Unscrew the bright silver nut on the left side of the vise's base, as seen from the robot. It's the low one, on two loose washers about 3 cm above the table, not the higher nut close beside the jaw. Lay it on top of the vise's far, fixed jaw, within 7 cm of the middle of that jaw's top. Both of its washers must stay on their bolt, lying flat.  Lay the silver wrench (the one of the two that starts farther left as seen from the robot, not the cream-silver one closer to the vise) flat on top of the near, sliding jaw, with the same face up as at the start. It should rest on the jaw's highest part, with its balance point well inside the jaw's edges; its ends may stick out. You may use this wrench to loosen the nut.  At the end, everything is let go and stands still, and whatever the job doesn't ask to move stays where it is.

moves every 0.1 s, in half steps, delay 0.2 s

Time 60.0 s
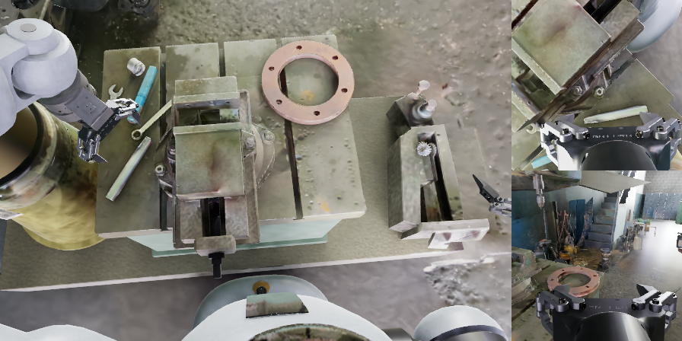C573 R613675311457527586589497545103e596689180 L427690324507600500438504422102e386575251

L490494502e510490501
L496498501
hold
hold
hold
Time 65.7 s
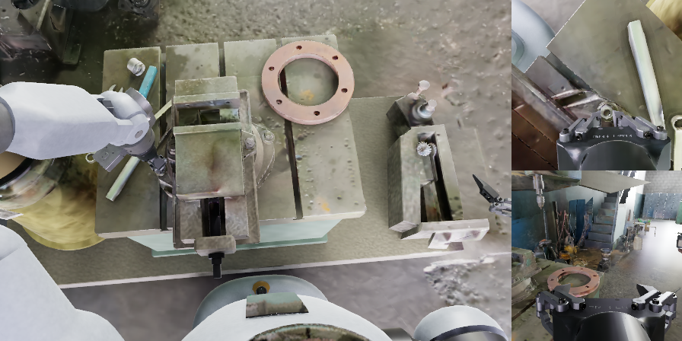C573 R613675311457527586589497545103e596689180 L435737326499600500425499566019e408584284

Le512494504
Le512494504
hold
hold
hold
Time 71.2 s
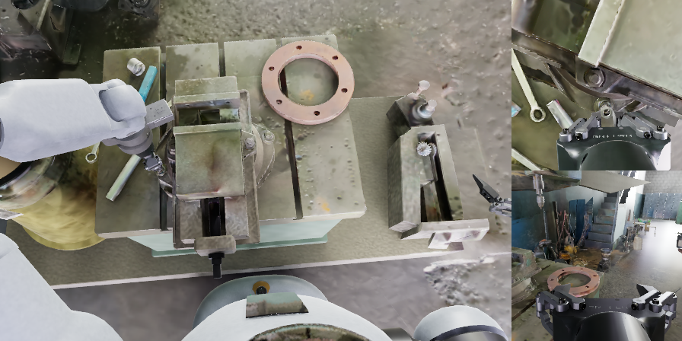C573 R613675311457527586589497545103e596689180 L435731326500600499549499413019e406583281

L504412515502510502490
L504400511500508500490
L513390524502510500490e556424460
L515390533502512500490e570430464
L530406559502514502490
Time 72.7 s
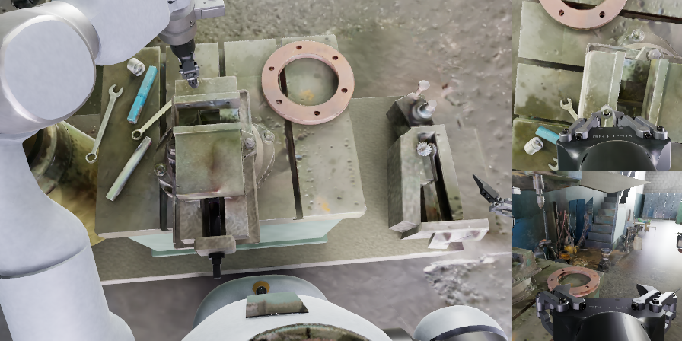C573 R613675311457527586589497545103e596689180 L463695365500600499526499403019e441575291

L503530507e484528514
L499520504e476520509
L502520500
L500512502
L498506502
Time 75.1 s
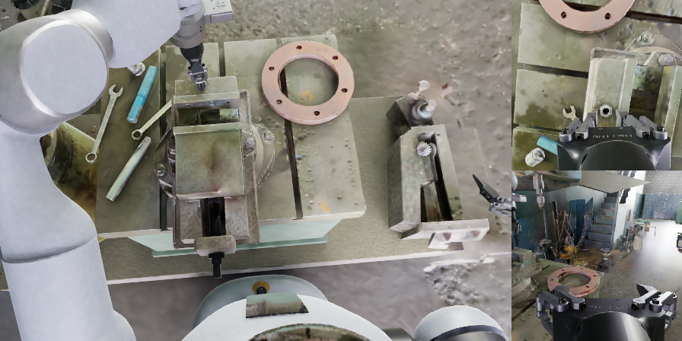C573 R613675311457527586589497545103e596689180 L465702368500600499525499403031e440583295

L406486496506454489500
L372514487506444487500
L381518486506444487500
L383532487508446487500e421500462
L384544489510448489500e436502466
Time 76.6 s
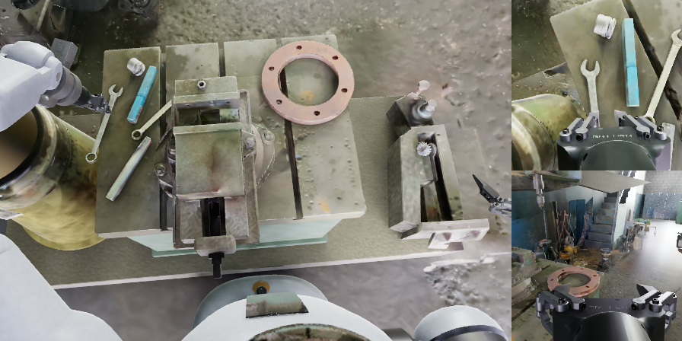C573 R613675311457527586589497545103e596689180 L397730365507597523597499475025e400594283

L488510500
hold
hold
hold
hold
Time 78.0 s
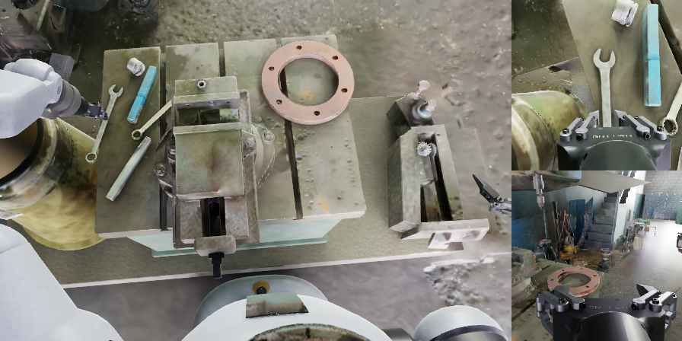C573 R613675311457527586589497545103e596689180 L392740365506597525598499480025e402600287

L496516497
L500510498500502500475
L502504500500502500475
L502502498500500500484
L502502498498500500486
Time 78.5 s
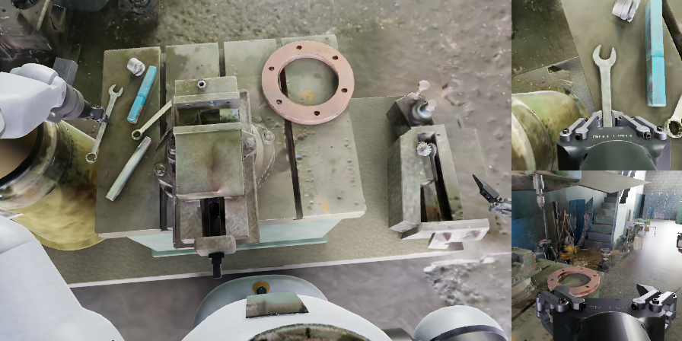C573 R613675311457527586589497545103e596689180 L392744365506597525598500479015e404602289

L503502496498500498486
L503502496500500498486
hold
hold
hold
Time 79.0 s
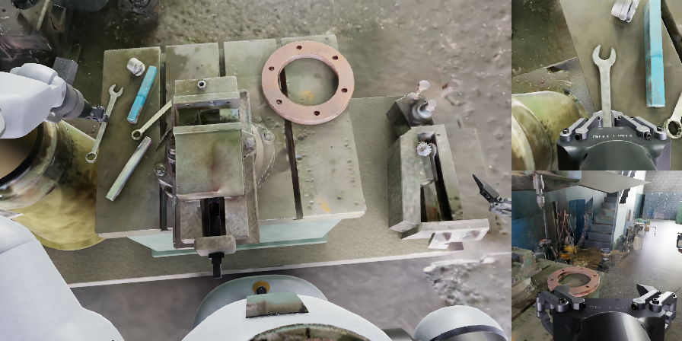C573 R613675311457527586589497545103e596689180 L392743365506597525598499479015e404602289

hold
L500490498
L500480498
L502452500
L505428507502502500490
L522410501502506500490e517426480
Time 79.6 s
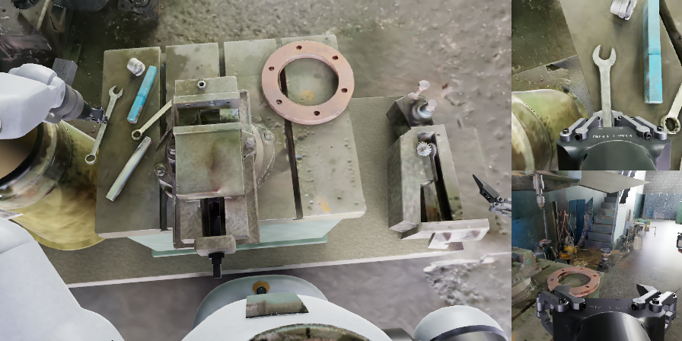C573 R613675311457527586589497545103e596689180 L393742364506597524598499479015e404599288

L538404487502508500490e524414473
L554396480502512500490
L558392474500512500490
L563392471500514500490
L567392473502514500490
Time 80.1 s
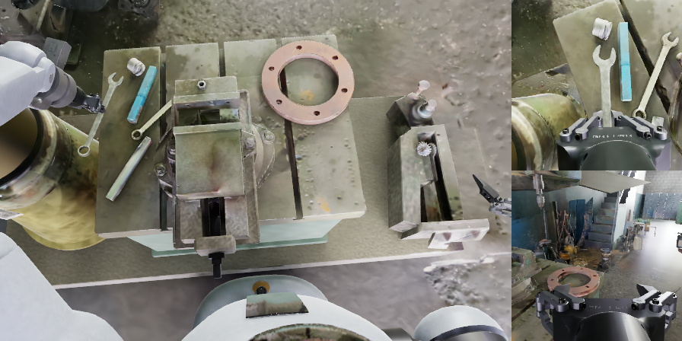C573 R613675311457527586589497545103e596689180 L400720360507597524596499473015e408581281

L576406465502514500490e559414456
L585418460500516500490e571420460
L596438452500518500490
L599452448500516500490
L611474444500516498490
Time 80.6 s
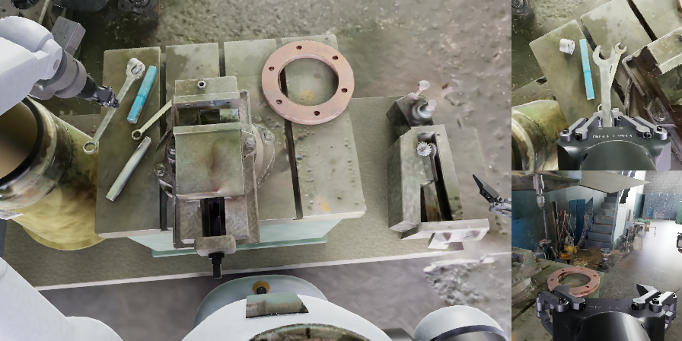C573 R613675311457527586589497545103e596689180 L419697352510597523592500461015e418561270

L613488444502516500490
L614498442500516500490
L616498442500518500490
L611498448502518500490
L609498447502516500490e506490485
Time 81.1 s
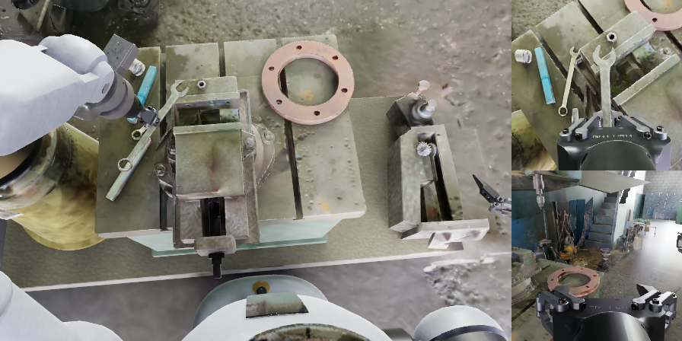C573 R613675311457527586589497545103e596689180 L443693339513597521587499451015e427552262

L594506453500514500490e490500497
L583514460500512498490
L548532479500506498490
L520546491e478530537
L502540502e463534533
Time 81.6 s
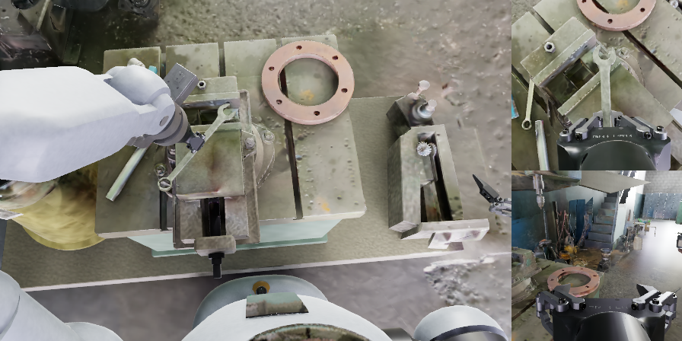C573 R613675311457527586589497545103e596689180 L469695326516597520580499440015e431550262

L506524503
L505514505
L503512507
L501506506e479512507
L501500506e479510503
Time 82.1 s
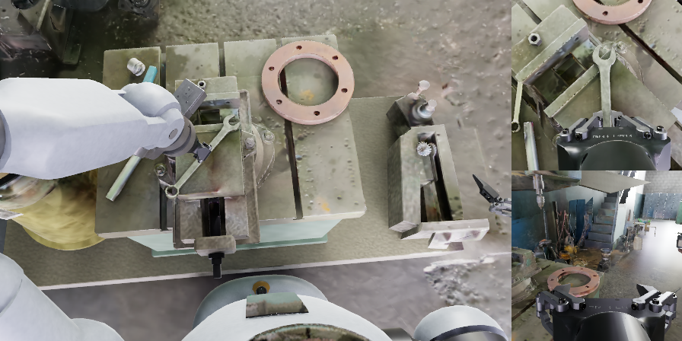C573 R613675311457527586589497545103e596689180 L470703325516597519580498439015e427555268

L501500504
L501500504
L499500504
L499500504
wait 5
L500500502502500500518
L500500502500500500518
L500500498500502502516
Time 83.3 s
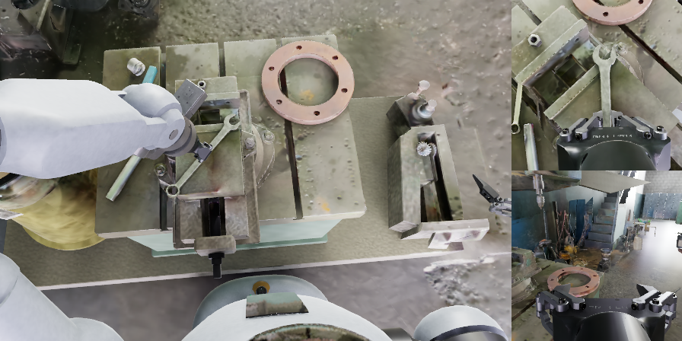C573 R613675311457527586589497545103e596689180 L470704325517597520579499439015e425557269

L500498500500500500505
hold
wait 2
L500490498
L499484496
L493464491
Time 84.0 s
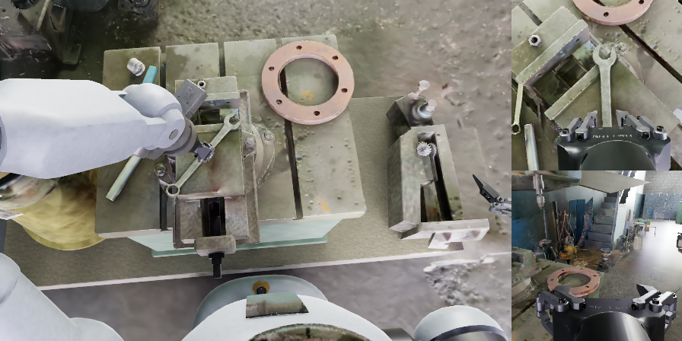C573 R613675311457527586589497545103e596689180 L470704325516597520579499439031e425557269

L490450488
L474434486500500500534
L460428482500502500534
L458436486500500500540
L463448489500498500535e513468439
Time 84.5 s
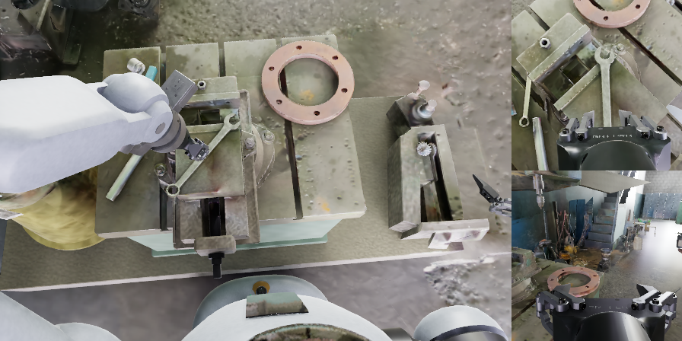C573 R613675311457527586589497545103e596689180 L466692323516597520579499439049e422551258

L473468490500500500534e532470458
L479480495502500502521
L488492496500500502510
L498496498
L500500500
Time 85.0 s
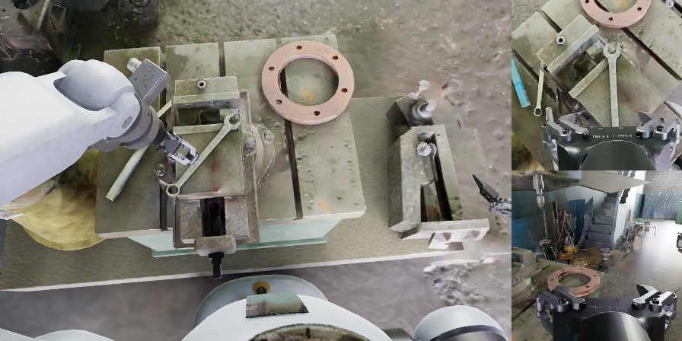C573 R613675311457527586589497545103e596689180 L459683321516597520579499439099e422546246

hold
hold
hold
hold
hold
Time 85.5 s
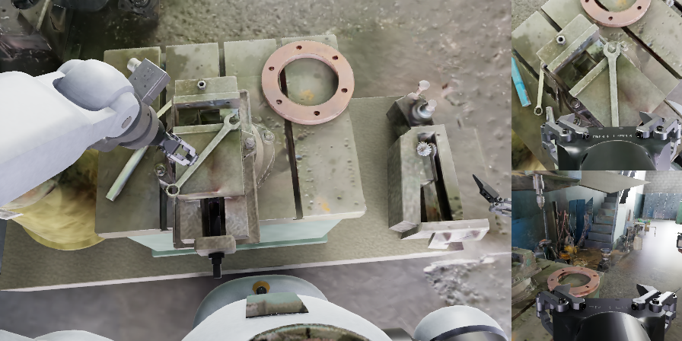C573 R613675311457527586589497545103e596689180 L459682320516597520579499439101e422545246

hold
hold
hold
hold
hold
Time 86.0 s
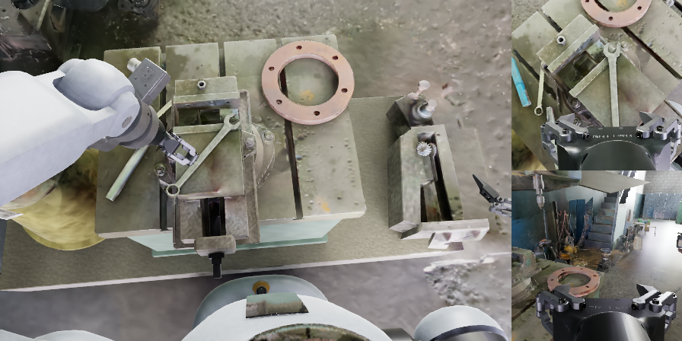C573 R613675311457527586589497545103e596689180 L459682320516597520579500439101e422545246

hold
hold
hold
hold
hold
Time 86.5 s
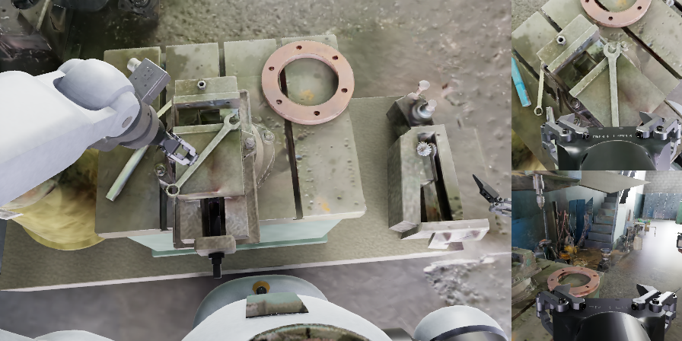C573 R613675311457527586589497545103e596689180 L459682320516597520579500439101e422545246

done
